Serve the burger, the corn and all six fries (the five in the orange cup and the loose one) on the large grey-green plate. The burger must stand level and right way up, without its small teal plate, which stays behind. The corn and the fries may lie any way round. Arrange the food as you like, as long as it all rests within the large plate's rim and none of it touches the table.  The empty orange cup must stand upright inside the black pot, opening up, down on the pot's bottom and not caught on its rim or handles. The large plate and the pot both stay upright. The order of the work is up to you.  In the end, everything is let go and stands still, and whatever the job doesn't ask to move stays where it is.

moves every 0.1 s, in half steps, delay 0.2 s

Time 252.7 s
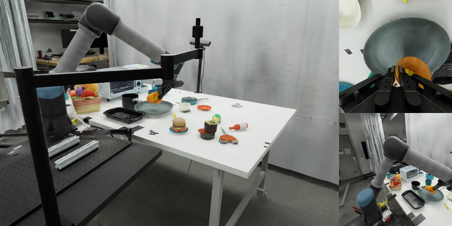C518 R483601633456584532438498421008

R504528496543500544492
R505522494539500542492
R505520494538502539492
R506514492537502538492
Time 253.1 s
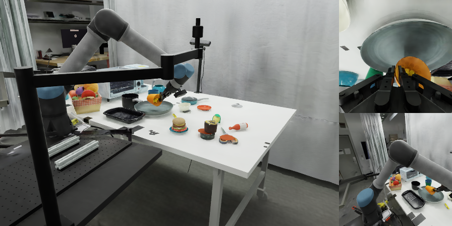C518 R483604633441567546439500421008

R509512491535502538492
R509508491532502534492
R508508493530502530492
R505506494520502523492
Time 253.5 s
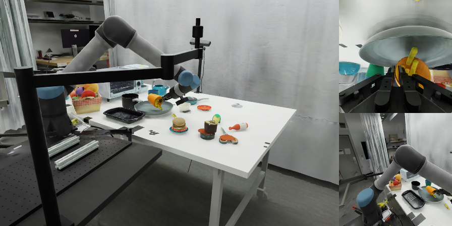C518 R484606632432548556438503421008

R502504496513502515492
R501504498506500510492
R500504500504500506492
R493482505504500504492
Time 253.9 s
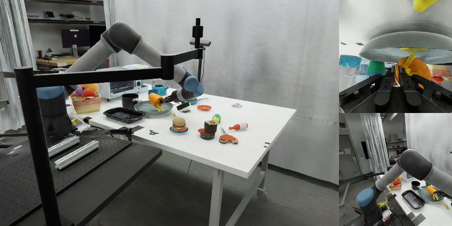C518 R485606631429539559438504422008

R488458510504500504492
R473438518503496499492
R459420524501490489492
R441416533495482475492
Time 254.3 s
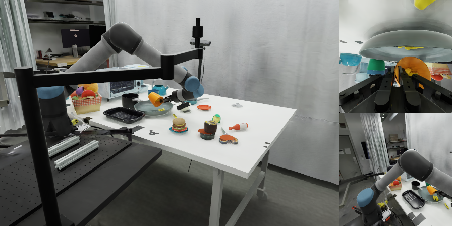C518 R484603632428537559438504422008

R426416537489476463492
R415420540486472453492
R410422542484468447492
R408424541483468445492
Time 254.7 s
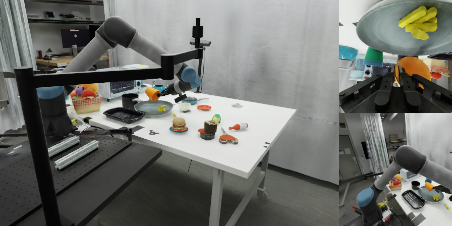C518 R476593636429548551446510416008

R408426541481468444492
R417434537485472450492
R428444531487474455492
R448460523491482469492
